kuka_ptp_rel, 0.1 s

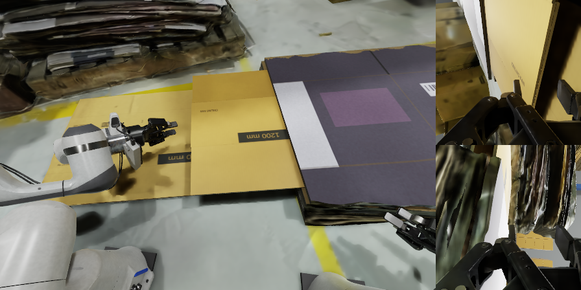R joints 10 -55 -112 -160 5 111 -44, 212 -416 164, 61 79 -8, 2 8 100, 48. L joints -76 -74 103 -158 -44 178 56, 466 233 118, 55 -77 -33, -8 34 -94, 45. Camera 72 -10 684, 51 10 -86, 11 -99 -5

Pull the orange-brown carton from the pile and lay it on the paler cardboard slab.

R: PTP_REL {A1 1.55, A2 -0.50, A3 -1.92, A4 0.77, A5 0.12, A6 -0.06, A7 -0.30}
R: GRIP(48.5)
L: PTP_REL {A1 -0.30, A2 -1.16, A3 0.98, A4 0.54, A5 0.30, A6 -0.02, A7 0.68}
L: GRIP(45.3)
